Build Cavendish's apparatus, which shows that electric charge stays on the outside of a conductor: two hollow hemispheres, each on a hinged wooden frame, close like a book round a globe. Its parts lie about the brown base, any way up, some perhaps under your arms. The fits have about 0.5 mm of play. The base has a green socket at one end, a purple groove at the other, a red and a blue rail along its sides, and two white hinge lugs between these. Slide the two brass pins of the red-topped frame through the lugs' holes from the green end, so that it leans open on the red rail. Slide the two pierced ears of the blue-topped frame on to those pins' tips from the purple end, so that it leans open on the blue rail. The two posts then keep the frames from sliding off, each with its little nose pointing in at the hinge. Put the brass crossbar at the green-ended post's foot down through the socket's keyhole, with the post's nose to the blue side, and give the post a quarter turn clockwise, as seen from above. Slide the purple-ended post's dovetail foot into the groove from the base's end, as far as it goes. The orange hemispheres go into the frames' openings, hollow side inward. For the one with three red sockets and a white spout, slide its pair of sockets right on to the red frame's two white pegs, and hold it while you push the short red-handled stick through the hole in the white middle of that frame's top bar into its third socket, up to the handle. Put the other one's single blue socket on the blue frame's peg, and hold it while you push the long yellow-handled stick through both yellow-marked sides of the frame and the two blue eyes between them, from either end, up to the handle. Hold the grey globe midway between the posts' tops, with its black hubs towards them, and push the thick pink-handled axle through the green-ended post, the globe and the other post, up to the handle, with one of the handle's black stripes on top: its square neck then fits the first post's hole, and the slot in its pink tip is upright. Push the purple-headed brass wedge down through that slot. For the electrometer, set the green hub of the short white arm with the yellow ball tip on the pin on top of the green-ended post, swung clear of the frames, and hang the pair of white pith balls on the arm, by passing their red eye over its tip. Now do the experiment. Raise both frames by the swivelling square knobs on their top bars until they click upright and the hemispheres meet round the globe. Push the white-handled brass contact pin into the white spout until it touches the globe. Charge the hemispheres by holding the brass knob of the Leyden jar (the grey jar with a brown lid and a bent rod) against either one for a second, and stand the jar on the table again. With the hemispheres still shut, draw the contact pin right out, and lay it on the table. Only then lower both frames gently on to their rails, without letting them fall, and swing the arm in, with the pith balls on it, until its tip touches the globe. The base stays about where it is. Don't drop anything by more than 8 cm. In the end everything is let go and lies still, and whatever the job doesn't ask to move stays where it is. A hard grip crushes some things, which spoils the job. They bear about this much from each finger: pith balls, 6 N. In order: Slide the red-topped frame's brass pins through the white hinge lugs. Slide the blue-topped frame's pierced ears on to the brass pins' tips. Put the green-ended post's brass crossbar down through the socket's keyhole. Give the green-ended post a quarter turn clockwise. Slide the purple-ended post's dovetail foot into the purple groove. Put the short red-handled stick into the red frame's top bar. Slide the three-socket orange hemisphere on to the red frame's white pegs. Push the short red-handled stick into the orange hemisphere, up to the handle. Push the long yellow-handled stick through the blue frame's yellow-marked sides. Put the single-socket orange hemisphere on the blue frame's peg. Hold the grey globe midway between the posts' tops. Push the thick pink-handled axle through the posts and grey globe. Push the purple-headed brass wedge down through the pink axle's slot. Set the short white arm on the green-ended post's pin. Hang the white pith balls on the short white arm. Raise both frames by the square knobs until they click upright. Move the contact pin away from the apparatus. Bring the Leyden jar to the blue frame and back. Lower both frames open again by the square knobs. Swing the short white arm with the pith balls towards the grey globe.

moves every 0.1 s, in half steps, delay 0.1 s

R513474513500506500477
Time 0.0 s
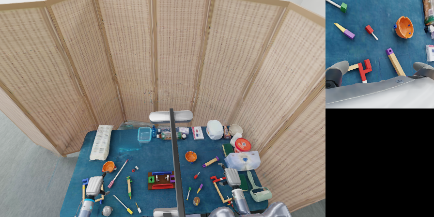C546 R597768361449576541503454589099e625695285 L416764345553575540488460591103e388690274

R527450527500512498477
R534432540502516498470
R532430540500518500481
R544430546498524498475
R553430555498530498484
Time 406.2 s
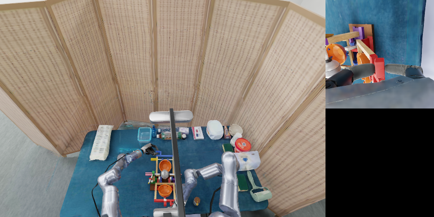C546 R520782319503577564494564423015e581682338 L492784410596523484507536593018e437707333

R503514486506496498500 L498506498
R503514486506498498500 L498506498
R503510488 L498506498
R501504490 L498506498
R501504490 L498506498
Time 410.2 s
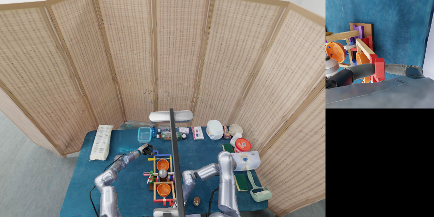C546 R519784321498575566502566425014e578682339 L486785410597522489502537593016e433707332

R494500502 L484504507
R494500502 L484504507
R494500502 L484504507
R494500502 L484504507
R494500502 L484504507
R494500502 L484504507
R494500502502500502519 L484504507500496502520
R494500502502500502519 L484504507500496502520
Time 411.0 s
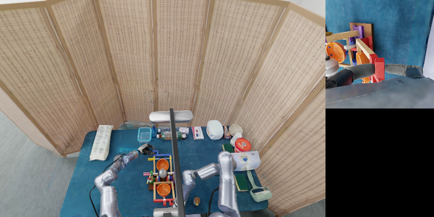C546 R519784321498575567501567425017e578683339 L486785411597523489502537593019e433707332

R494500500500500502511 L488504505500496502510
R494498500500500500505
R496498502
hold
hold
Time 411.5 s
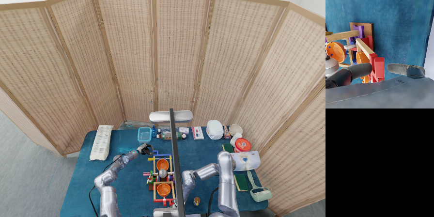C546 R518784321498575567501567425025e578682339 L484785411597524491500537593026e432706332

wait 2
R499480486500500502500 L478494503
R497462472 L458490504
R486450491491502514496 L438486491503504510500
R475448519487504523500 L435484475505508516500
R489468523489510515500 L461486480504504508500
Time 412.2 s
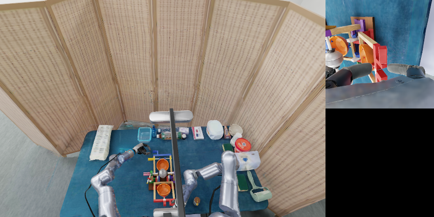C546 R515775319491577563495563423025e583680337 L473783409595529489500535594026e428703330

R487472523489508515494 L463486476504504508500
R480466531485506519494 L456484464505506514500
R480466533487510517500 L451482472505504512500
R479468529485510519495 L455480470505504510500
R472464533483508521495 L452482462507508516500
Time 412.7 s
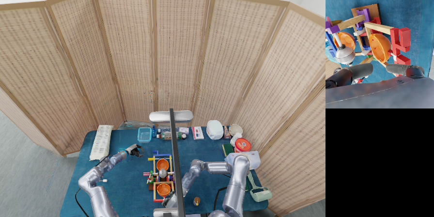C546 R510766327480581555480551416016e593685334 L461779401589542485502529596026e417692326

R476468535485510519500 L454482468505504512500
R466474534489512513500 L458482468505506512500
R456478538490514509495 L454482464507508514500
R452476538492512508495 L454480466505506514500
R448488533494514500500 L452482464505506514500
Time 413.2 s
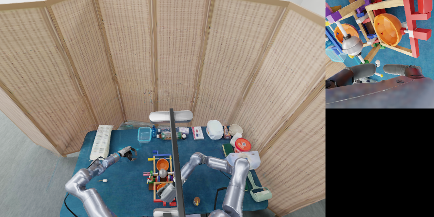C546 R501760336477583550467542415008e591689335 L450775393583553483504524597026e409684320

R440496533496518492500e439498527 L448480461507508516500
R446500529498514492500 L454484468507506514500
R451506524503512486493 L456482466507506514500
R449514521505516478493 L452480462507508516500
R455516516505512480500 L454482468505506514500
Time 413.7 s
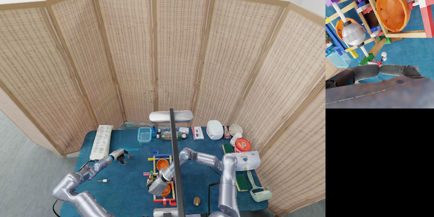C546 R486761344496586552460546421000e574686340 L436770384572567482508518598026e403675311

R459518516505510480500 L454484464505506514500
R457522518505512476500 L448484457507508516500
R459518514507510480500 L452486464507506514500
R471522515505508482500 L458488468505506514500
R479526517505508484500 L462488468505506512500
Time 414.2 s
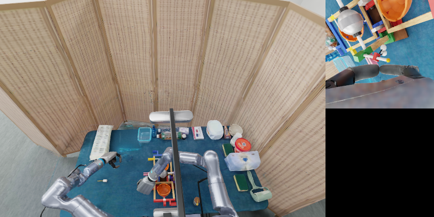C546 R477766348516583554460556427000e554682341 L425766376561577483512513598026e401668304

R481524515503508486500 L463488472505506512500
R485520511503506488500 L469492474503506510500
R494512508502504492500 L483494485502504506500
R500514508500502494500 L492500492
R501518512500502494500
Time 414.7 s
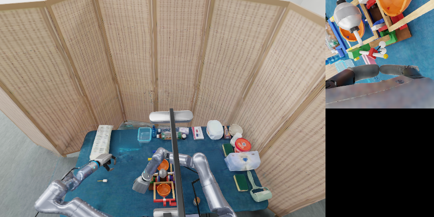C546 R474770351524580555462560430000e545683339 L420764372556581483514511598026e400665301

R499518510
R500514506500502496500
R502514508
R500514508502502496500
R500514508502502494500
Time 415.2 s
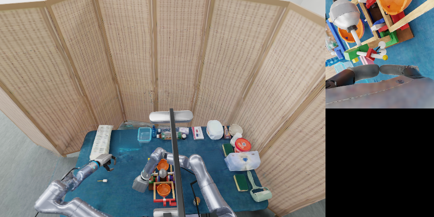C546 R474773353527579555462561430000e542685338 L420764372556581483514511598026e400665301

R500508504
R504504502
R504502502
hold
hold
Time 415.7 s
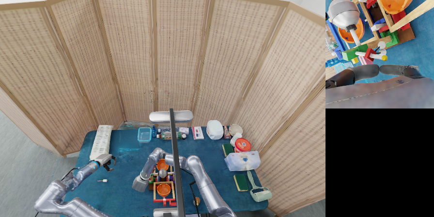C546 R473774353528579555463562431000e541686338 L420765371556581483514512598026e400665301

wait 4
R506500496
R514502495
R520500495
R522500497
R528498495
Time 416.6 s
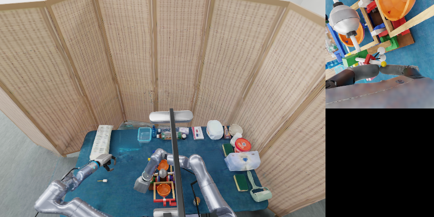C546 R478774351528579555463562431000e545685339 L420765371556581483514512598026e400665301

R538498496
R546500502
R548500508
R532500508
R523498511
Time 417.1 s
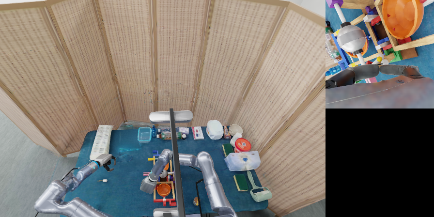C546 R487774352529578555463562431000e553683341 L420765371556581483514512598026e400665301

R523498513
R525498515
R516498509
R512498509
R510498508
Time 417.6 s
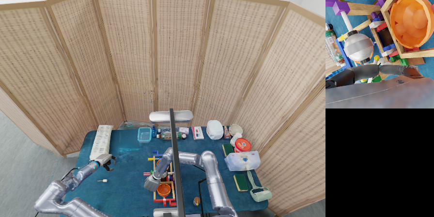C546 R492774354529578555463562431000e557683341 L420765371556581483514512598026e400665301

R509498510
R506498508
R507498510
R507496510
R505496510
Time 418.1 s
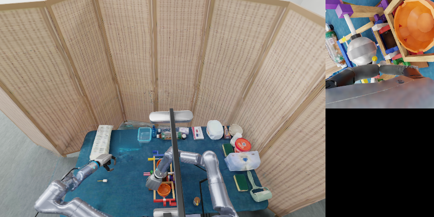C546 R494775356529578555463562431000e559683341 L420765371556581483514512598026e400665301

R500496504e506510500
hold
hold
hold
hold
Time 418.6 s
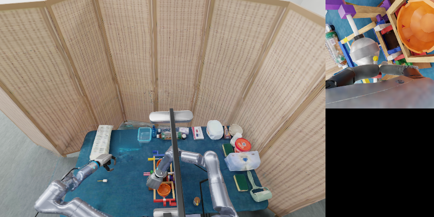C546 R494774357529578555463562431000e560684341 L420765371556581483514512598026e400665301

R500500502
R502500504
R502500506
R502500506
R502500506
R504500504
R504500504
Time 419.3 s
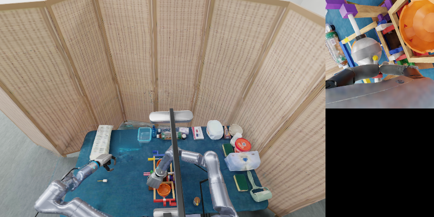C546 R495774358529578555463562431000e560685341 L420765371556581483514512598026e400665301

R504500504
R502500506
R502500506
hold
hold
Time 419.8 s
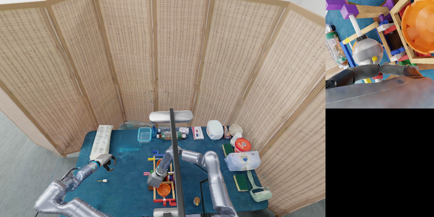C546 R495774359529578555463562431000e560685342 L420765371556581483514512598026e400665301

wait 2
R500500498
hold
R498498496
R498498494
R493488488
R491478482
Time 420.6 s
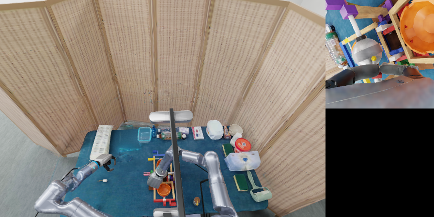C546 R495774358529579555463562431000e560684341 L420765371556581483514512598026e400665301

R481462477
R475450475500496502500
R469436470
R470430468502496500500
R466428456
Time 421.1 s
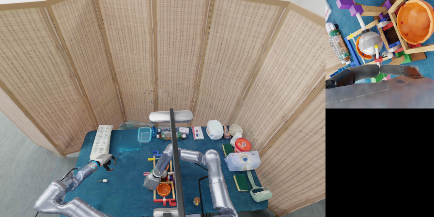C546 R490761351528579555463562431000e558676340 L420765371556581483514512598026e400665301

R469430446
R471436436500500500500
R473440433e485464485
R482466457e490484494
R493488488
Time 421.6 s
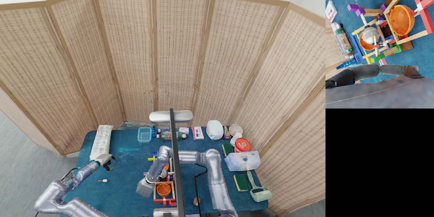C546 R483747337528579555463561430000e554667337 L420765371556581483514512598026e400665301

hold
hold
hold
R509498528510498501500
R515494557520494499500
R520494571524492499500
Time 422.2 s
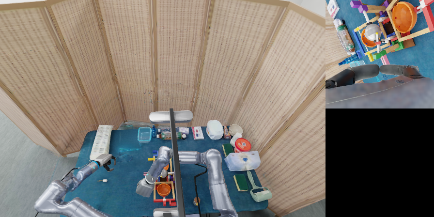C546 R484746343526575561465567434000e555666337 L420765371556581483514512598027e400665301

R522496571524490499500
R522496571524492499500
R520496571524492499500
R521494569524490497500
R524494571526490497500
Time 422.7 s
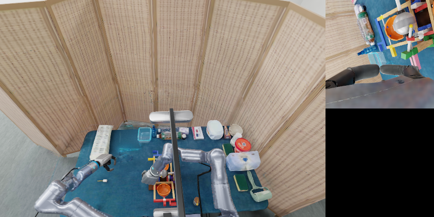C546 R489744361520559578471580447000e560665337 L420765371556581483514512598027e400665301

R523494565524492497500
R527492565524490495500e522508503
R527488565526486493500e522508503
R521488551520488495500
R524486549520488493500
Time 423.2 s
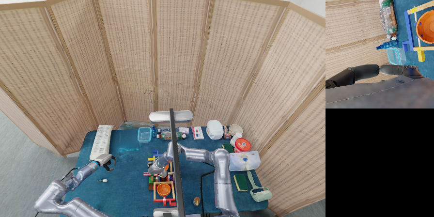C546 R495742378512539591480591464000e565665337 L420765371556581483514512598027e400665301

R531484558527486489500
R526490543520490491500
R526488541521488489500
R532480550525484485500
R528486537517490489500
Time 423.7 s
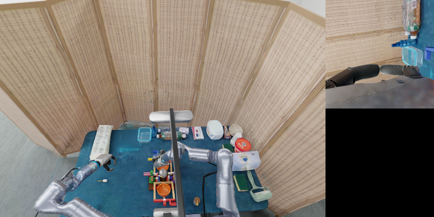C546 R502737390504518598493598482000e569663336 L420765371556581483514512598027e400665301

R526488533517490489500
R532482544525484485500
R543476556531482482500
R541476556529480481500
R539478554527480481500e532506496
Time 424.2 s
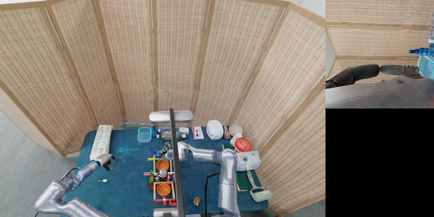C546 R509733401490499600507600502000e573662335 L420765371556581483514512598027e400665301

R543478554529482481500e534510496
R540478550529482481500
R538478548527480481500
R538484542525480479500
R538486538525480477500
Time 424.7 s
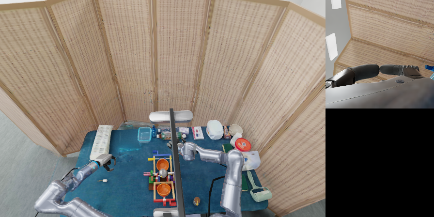C546 R520727414469476592522592531000e581663333 L420765371556581483514512598027e400665301

R535488530523480475500
R535490526521480475500
R531494518519480473500
R531496514519482473500
R528498507517482471500
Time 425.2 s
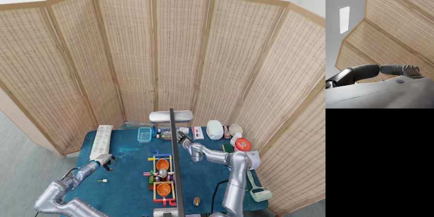C546 R528724420447470579535577553000e586663331 L420765371556581483514512598027e400665301

R528500503517482471500
R516502501509488482500
R514504499507490482500
R514500497509488482500
R518500497511488481500
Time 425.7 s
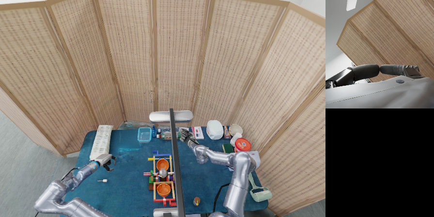C546 R532724420433474570542564564000e590663329 L420765371556581483514512598027e400665301

R518504497509490480500
R514504497509490480500
R516502499509490480500
R514502499507492486500
R508502498502496494500
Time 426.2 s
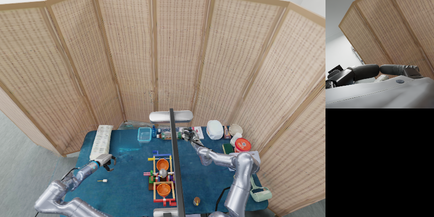C546 R535724420425479562545553572000e591663328 L420765371556581483514512598027e400665301

R502504498
hold
hold
hold
R510502499505492486500
R518502497511484475500
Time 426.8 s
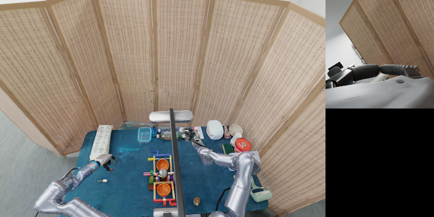C546 R535725419422481560544551574000e593663327 L420765371556581483514512598027e400665301

R528502497516482469500
R526506493516482469500
R526508491514482469500
R526510491514482469500
R527512489512482469500
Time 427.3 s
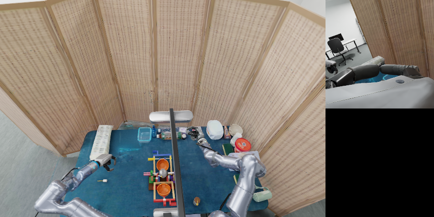C546 R542726418410498544542527586000e597663324 L420765371556581483514512598027e400665301

R527514485512482467500
R527516483510482466500
R527520481510482466500
R527522479510480466500
R527524477508480466500
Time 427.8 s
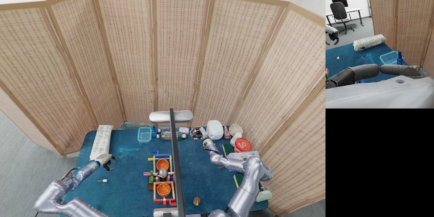C546 R549730414407522530532507594000e601663321 L420765371556581483514512598027e400665301

R529526475508482466500
R529528473508482466500
R529530471506482466500
R529528473506482466500
R527530473506482466500
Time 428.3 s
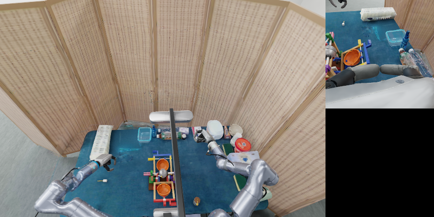C546 R556737408414548517516493599000e605663317 L420765371556581483514512598027e400665301

R527530471506482466500
R527530471506482466500
R529528473508484466500
R529528471508484466500
R529528471506482466500
